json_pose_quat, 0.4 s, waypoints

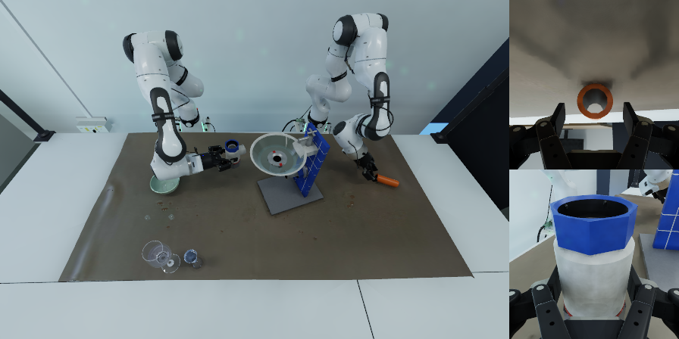R 422 -109 142, -45 87 -20, 89 46 0, 66. L 470 604 37, 30 70 -65, -92 39 -1, 69. Camera 1044 -33 878, -59 3 -81, 2 100 2
{"right": {"position": [0.422, -0.109, 0.142], "rotation": [0.541, -0.403, -0.661, -0.330], "gripper": 0.066}, "left": {"position": [0.470, 0.604, 0.037], "rotation": [0.352, -0.503, 0.756, 0.227], "gripper": 0.069}}

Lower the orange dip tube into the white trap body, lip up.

{"right": {"position": [0.421, -0.109, 0.141], "rotation": [0.540, -0.401, -0.663, -0.329], "gripper": 0.026}, "left": {"position": [0.475, 0.614, 0.022], "rotation": [0.350, -0.503, 0.755, 0.234], "gripper": 0.068}}
